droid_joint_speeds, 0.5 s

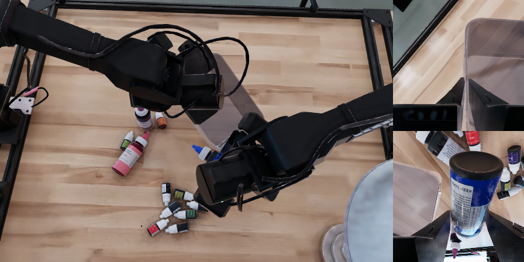R joints 23 117 98 -58 24 -131, -102 -26 130, 29 35 -89, -86 50 -8, 35. L joints -4 112 86 -49 -44 -35, 87 40 143, 68 -23 -70, -64 -65 -41, 3. Camera -295 11 756, 38 1 -93, 4 -100 1

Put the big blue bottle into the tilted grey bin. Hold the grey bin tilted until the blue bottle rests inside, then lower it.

[-0.14, -0.55, -0.81, 0.45, 0.11, -0.51, 0.70, 0.00, 0.00, 0.00, 0.00, 0.00, 0.00, 1.00]
